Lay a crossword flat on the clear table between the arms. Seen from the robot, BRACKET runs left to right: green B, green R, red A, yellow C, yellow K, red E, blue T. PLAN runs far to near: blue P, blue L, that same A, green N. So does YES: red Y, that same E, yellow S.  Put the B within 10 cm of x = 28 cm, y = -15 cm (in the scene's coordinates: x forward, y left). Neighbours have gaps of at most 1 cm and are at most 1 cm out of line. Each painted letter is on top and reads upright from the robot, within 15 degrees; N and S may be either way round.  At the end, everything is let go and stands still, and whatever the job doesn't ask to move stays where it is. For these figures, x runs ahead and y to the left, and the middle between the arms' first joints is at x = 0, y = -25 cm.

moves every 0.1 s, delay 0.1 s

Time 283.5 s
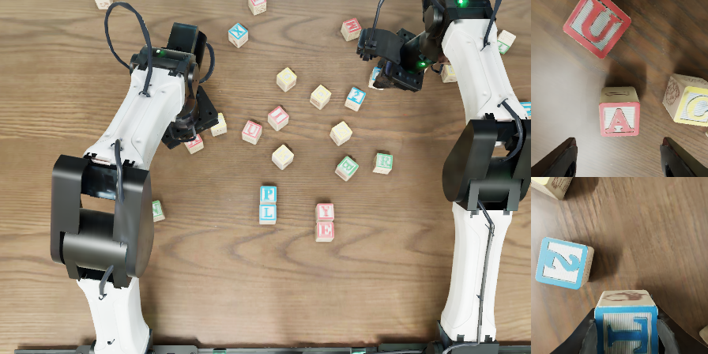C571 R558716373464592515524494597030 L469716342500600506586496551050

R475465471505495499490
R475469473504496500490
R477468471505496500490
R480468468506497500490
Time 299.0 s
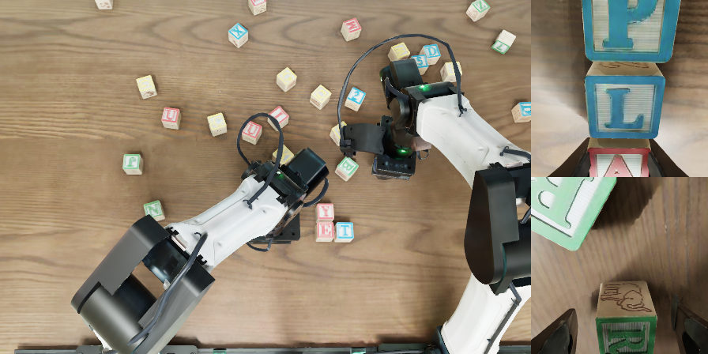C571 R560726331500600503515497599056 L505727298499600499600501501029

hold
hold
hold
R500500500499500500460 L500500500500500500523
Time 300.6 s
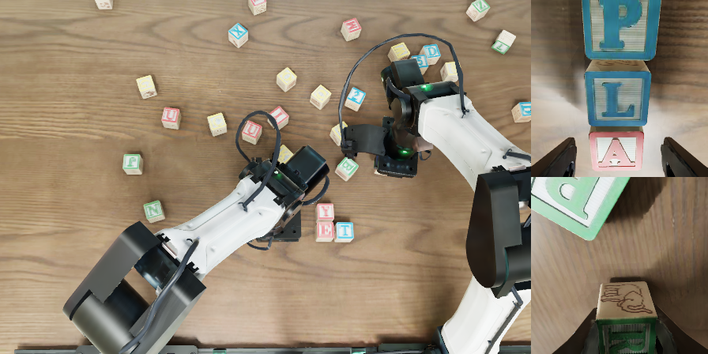C571 R560721330500600505515495599028 L506720299503600504600497501050

R478458504509498502490 L479466512505510497500
R469471502506498502490 L468475516504512499500
R461476499506497503490 L462478518505513499500
R459477498506498503490 L460479517505513499500
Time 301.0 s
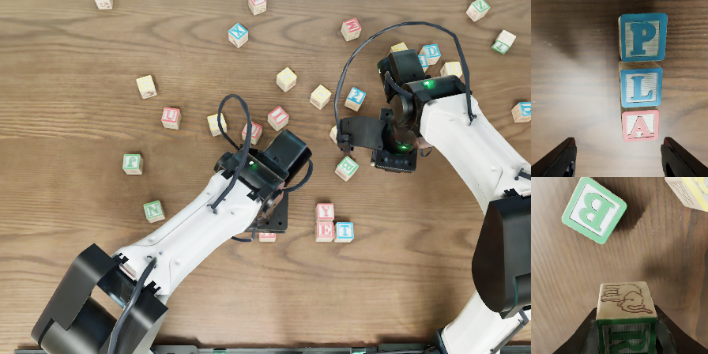C571 R554714330499600508513492599028 L499713302504600506600496495050

R468478500505499503490 L469484510503512500500
R467478499506499503490 L469487506503512500500
R465480496505499503490 L465486505503513500500
R459481492505498503490 L458484506503513500500
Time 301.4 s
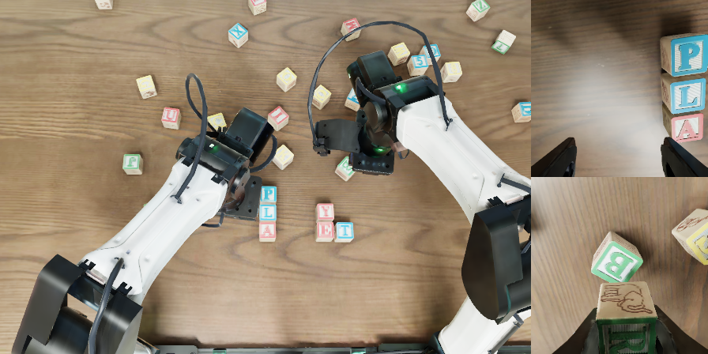C571 R544712328498600509511491599028 L488710307505600508599497485050

R469481496505499503490 L469488501502511501500
R469482495504500504490 L469491498502512501500
R466482492504500504490 L465490497502512501500
R458483488504499504490 L456488497503512501500
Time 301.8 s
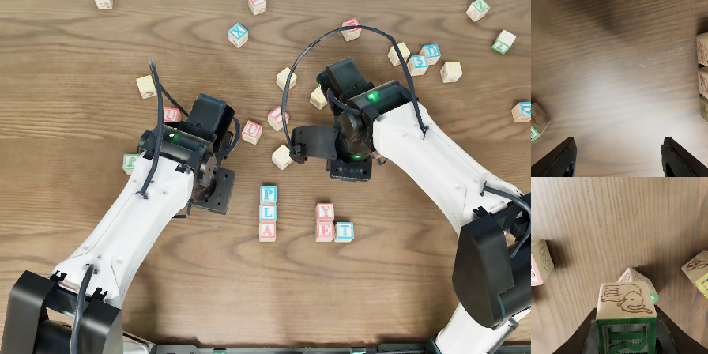C571 R534711325497600509509491599028 L477706310504599509597498476050

R456485483503498504490 L456490493503514502500
R457486482503499504490 L457492489502515502500
R460487482502499504490 L459494486501515502500
R460488480502499504490 L461495483501516502500
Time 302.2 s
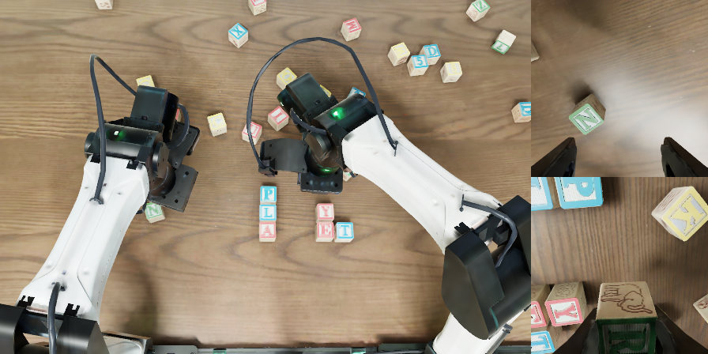C571 R521710319495599510505490599028 L462703310503599512594501467050

R460490478501499504490 L462495481501516502500
R461492476501499504490 L464496480501516502500
R462493475500500504490 L466497478501516502500
R463495472500500503490 L468498476501516502500
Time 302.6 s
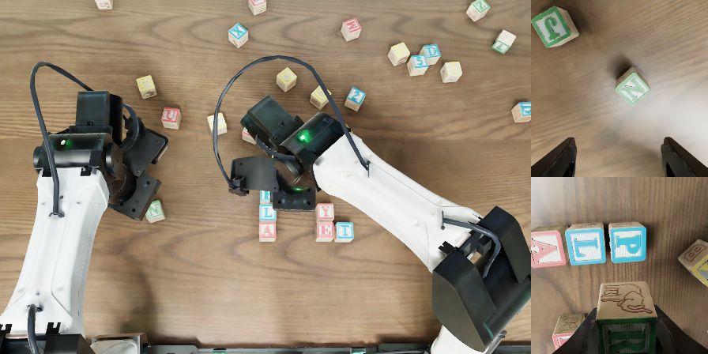C571 R510709311493599510502490600028 L448701307501599513590504456050

R465496473500500503490 L470499475501515502500
R475495481500500503490 L482500480501512501500
R479497485500500503490 L487503481501513501500
R480499487501500504490 L490506482500512500500
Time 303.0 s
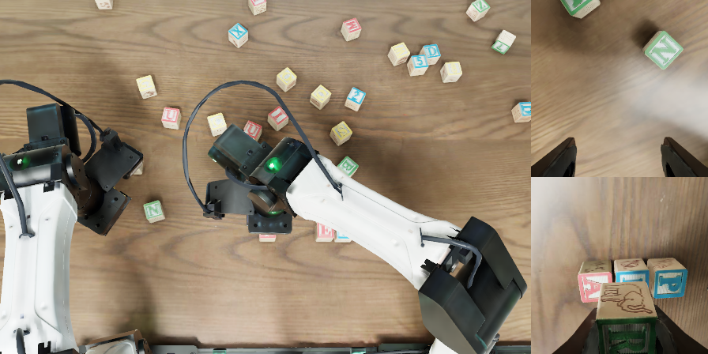C571 R502709302493599508500491600028 L439700302500599514584508446050

R478500485501498504490 L489506482500511500500
R482500486501498503490 L492505485501509500500
R489505490499499501490 L497508488499507499500
R493508494 L501510491497504498500
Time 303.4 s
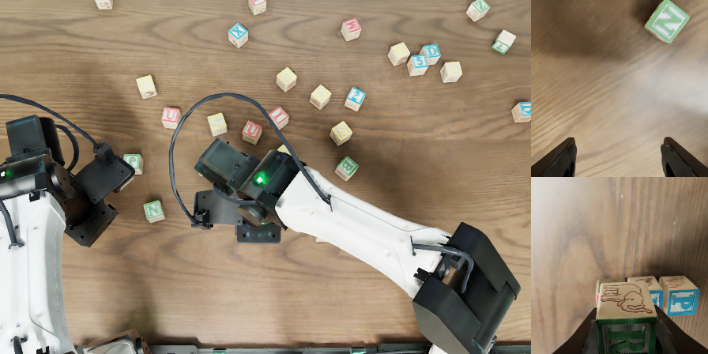C571 R497710299491599509499491600028 L434701299500599513578508438050

R495509496498500500490 L503513493496502497500
R496508495 L503515493495500496500
R497508495498499499490 L503516493494500496500
R497508495 L503515492494499496500
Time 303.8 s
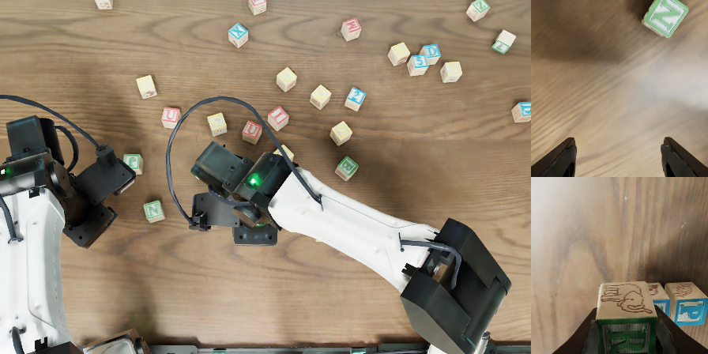C571 R496713299492599508499492600028 L434703298501599510576506436050

R496508495499499499490 L503514492495499496500
R496504496 L503511493496499497500
R496501496 L502508493497499497500
R496499497 L502507493498499497500
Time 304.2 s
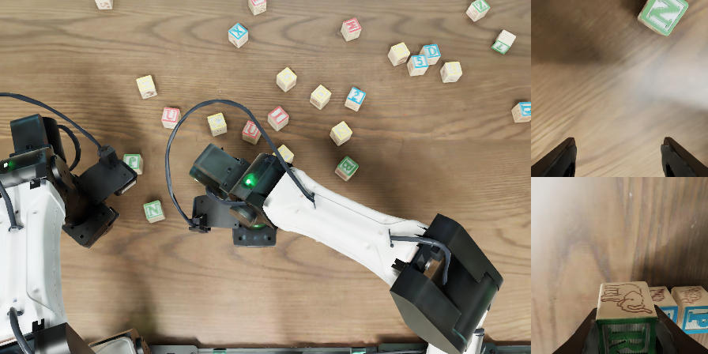C571 R497716298494600506499494600028 L434705298502600506576502435050

R495498497 L502506493
R495498497 L503505493
R495498497 L503505493
R496498497 L503504495
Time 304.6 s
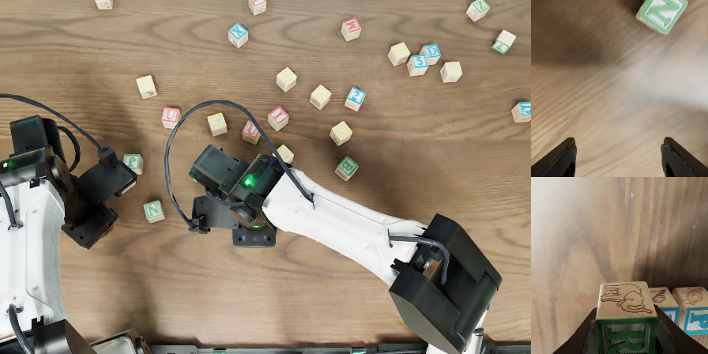C571 R496716298495600506499494600028 L434706298503600506577501436050

R497498499 L502502497
R499498500 L501501498
R499498500
R499498500
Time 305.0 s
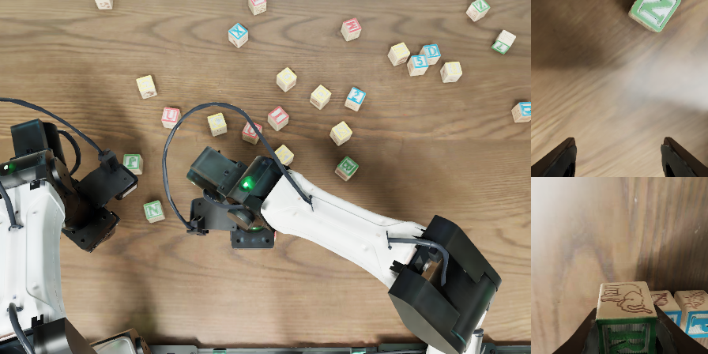C571 R496716297494600506498493600028 L435707296505600504577499436050

hold
hold
hold
hold
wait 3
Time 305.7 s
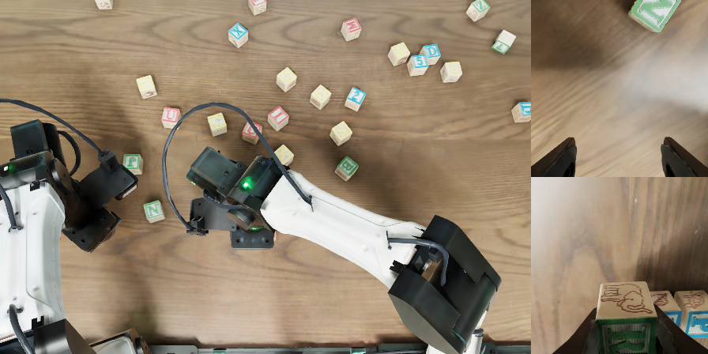C571 R496716297494600506498493600028 L435707296505600505577499436050

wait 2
R500507498498501499490
R501514496496501498490
R501517495495501498490
R502521495495501497490
R503523495495500496490
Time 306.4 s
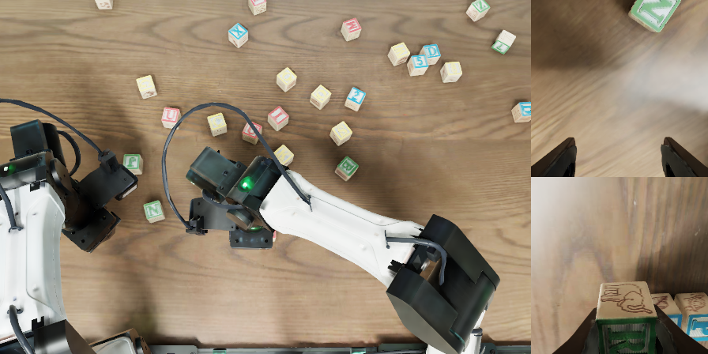C571 R495717298494600506499494600028 L435707296505600505577499436050

R504523495495500495490
R504522495495500495490
R504519496496500496490
R503517498497500497490
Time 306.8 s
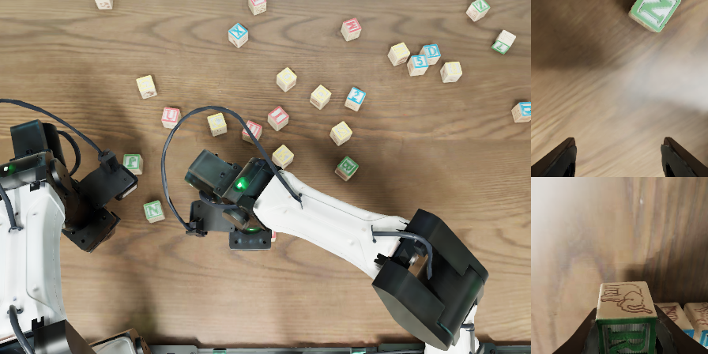C571 R496721297497600504499496600028 L435707296505600505577499436050

R503517499498500496490
R505518499498500495490
R505516499498500496490
R504512500499500497490
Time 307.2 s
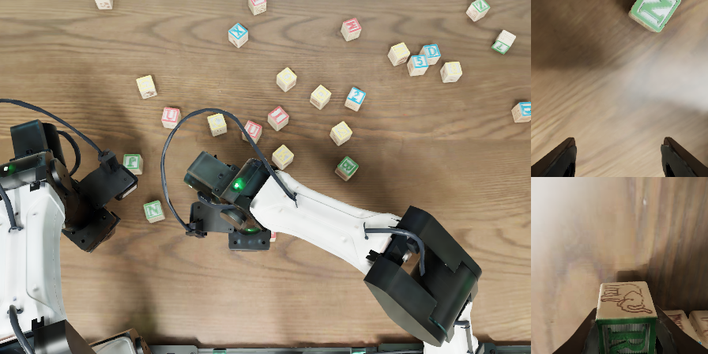C571 R495723297498600503499497600028 L435707296505600505577499436050

R504510499499500497490
R505510499498500497490
R505510499498500497490
R505510499498500497490
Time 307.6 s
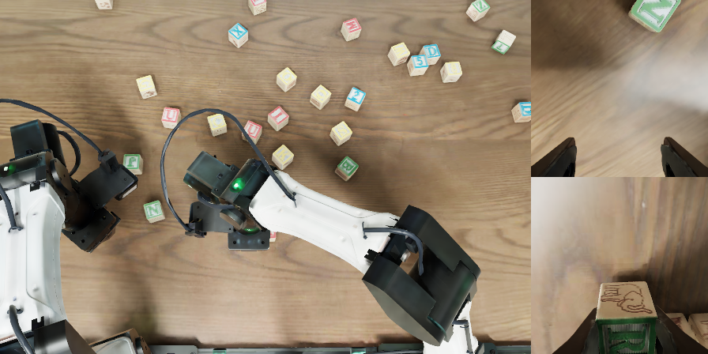C571 R495723297497600503499497600028 L435707296505600505577499436050

R505509499499500497490
R504505499
R503503500
R503502499
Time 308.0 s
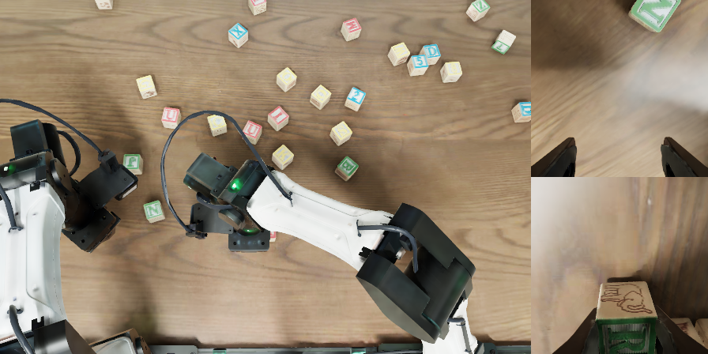C571 R496725297499600502499498600028 L435707296505600505577499436050

R503502499
R502501499
R502501500
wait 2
R500500501500500500522
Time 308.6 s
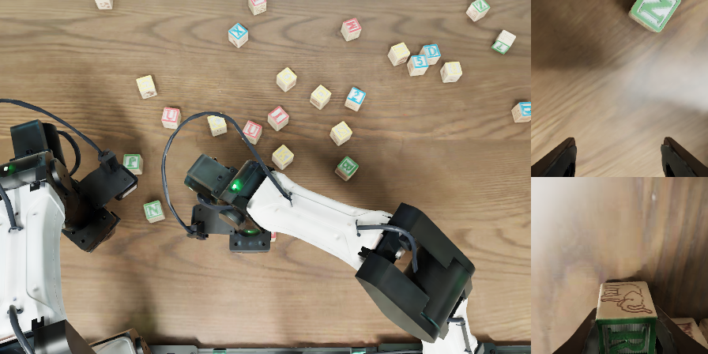C571 R496726297500600502499498600028 L435707296505600505577499436051

R500500501500500500522
R500500501500500500514
hold
hold
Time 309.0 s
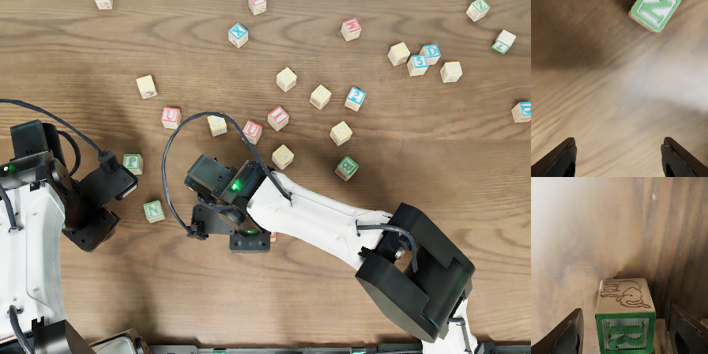C571 R496726297500600502499498600048 L435707296505600505577499436051

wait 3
R500489500501500502500
R499478500502500503500
R499466501504500506500
R496453502506500509500
R496450511506508510500
R498455517504517508500
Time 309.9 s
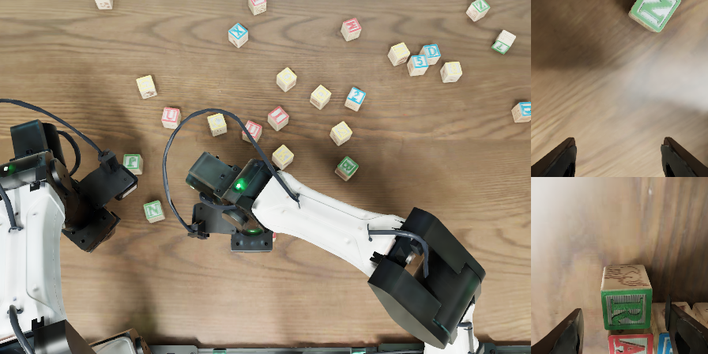C571 R497720296498600503499497600048 L435707296505600505577499436051

R500465530503523506500
R503468541503527507500
R501476534503521506500
R505484533502521504500
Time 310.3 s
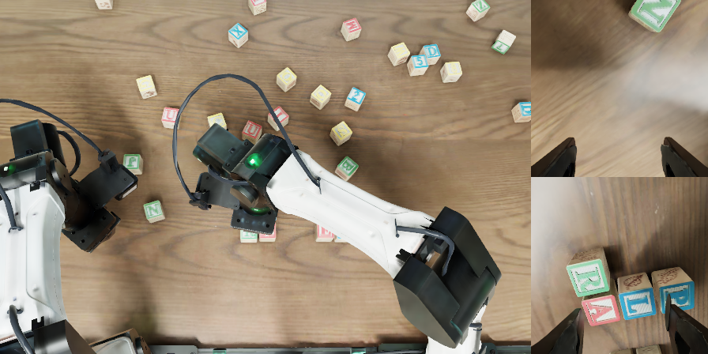C571 R498711305494600507520494598048 L435707296505600505577499436051

R508489534500522503500
R506491529501518503500
R509490533501520504500
R511490535501522504500
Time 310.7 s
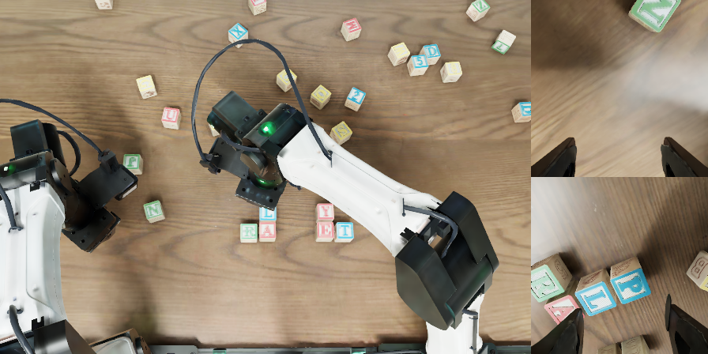C571 R502709315495600508540495592048 L435707296505600505577499436051

R508491530501518504500
R512493531501520504500
R512493531501520504500
R511493528501518503500
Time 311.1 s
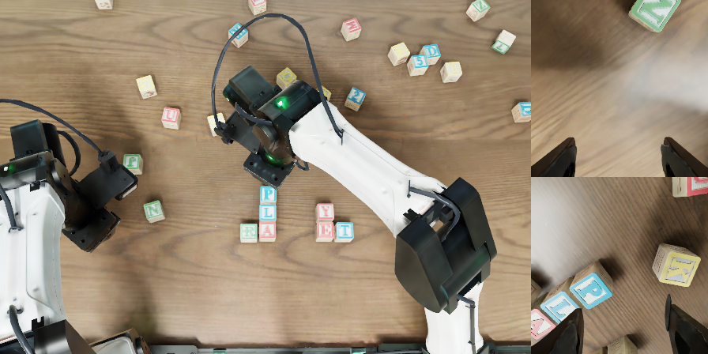C571 R506709324495599509555495583048 L435707296505600505577499436051

R511497525501519503500
R508500521501519504500
R508502518500519504500
R504499515501514504500
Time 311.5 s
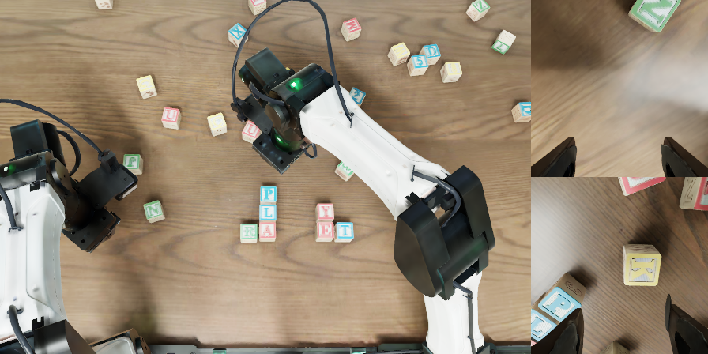C571 R510710330496600509569496572048 L435707296505600505577499436051

R499500511501509503500
R496501508501505502500
R495503507500503502500
R495503507
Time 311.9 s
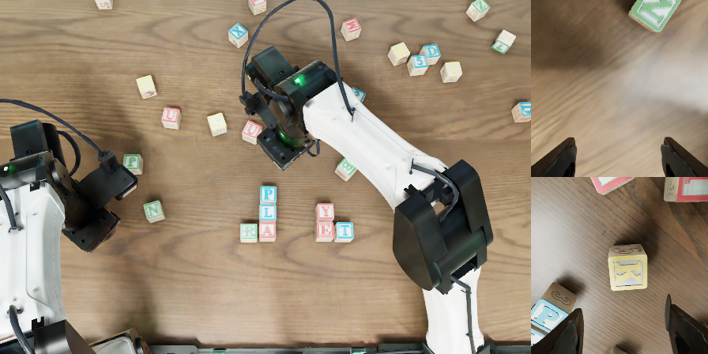C571 R512713331498600508575497566048 L435707296505600505577499436051

R495502508501502502500
R495502507
R496502507501502502500
R496499506
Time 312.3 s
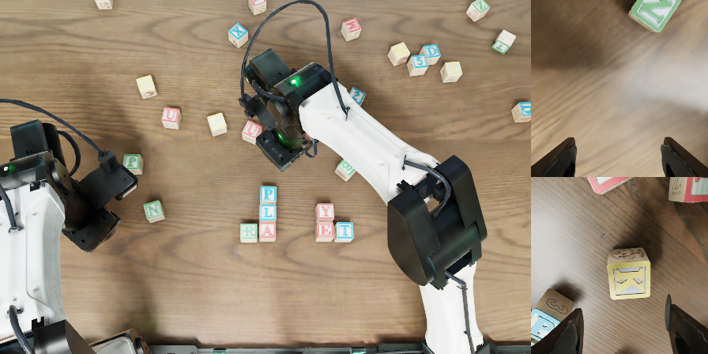C571 R512715332498600506575497566048 L435707296505600505577499436051

R496497506
R496496506
R496495506
R496495506
R496495506
R496495506
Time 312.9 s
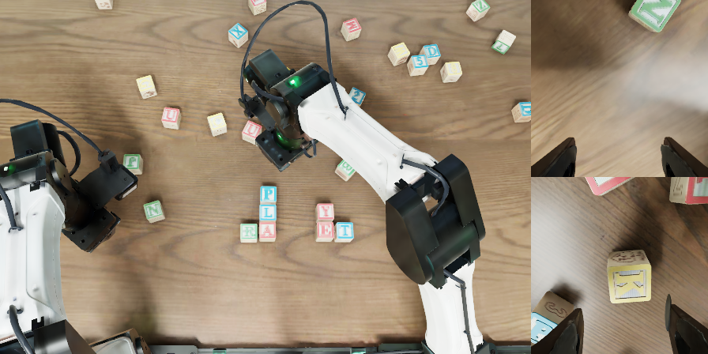C571 R512716332498600506576497565048 L435707296505600505577499436051

R498496504
R499498502
hold
hold
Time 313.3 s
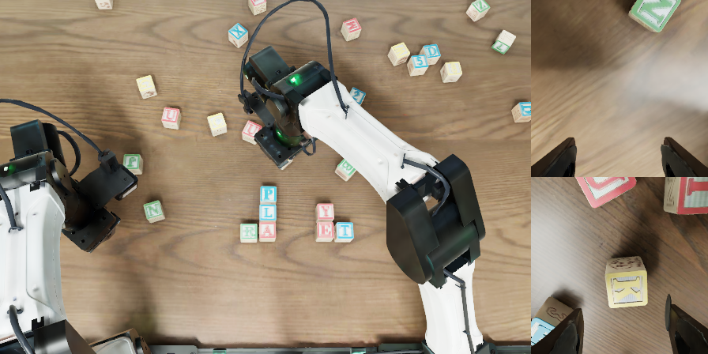C571 R511715333497600508576497564048 L435707296505600505577499436051

hold
R501509501499497498500
R502519502498494496500
R502526501497494495500
R503528500496495495500
R502521501498496497500
R500515502499497498500
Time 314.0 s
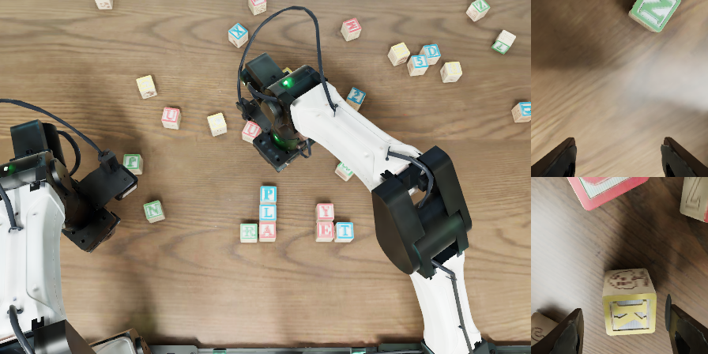C571 R511723333500600504575497566048 L435707296505600505577499436051

R501507501500497499500
R502504500500497498500
R502502500
R503502500
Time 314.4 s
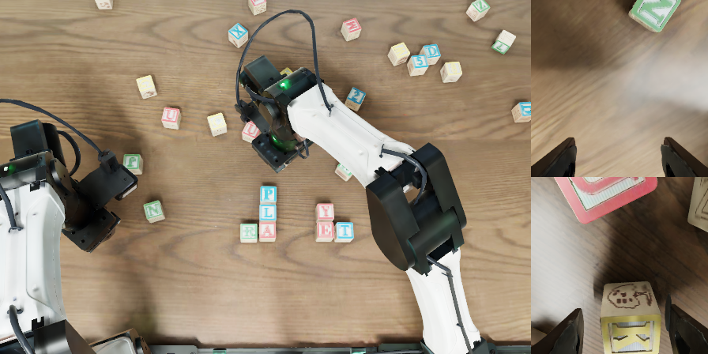C571 R511725334500600504574497567048 L435707296505600505577499436051

R502502499
R502502499
R502502499
R502502500
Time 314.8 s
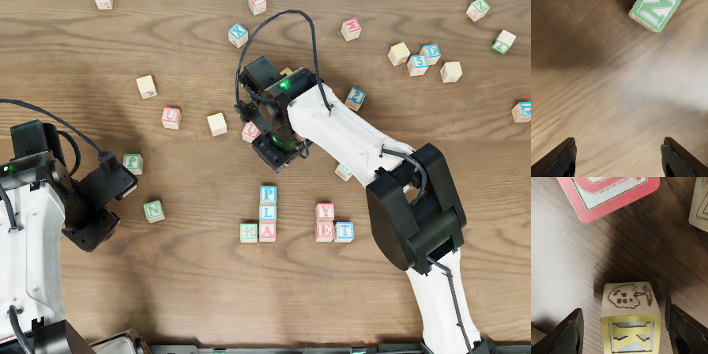C571 R511725334500600503573497568048 L435707296505600505577499436051

R502502500
hold
R501500500500500500465
R500499499500501500465
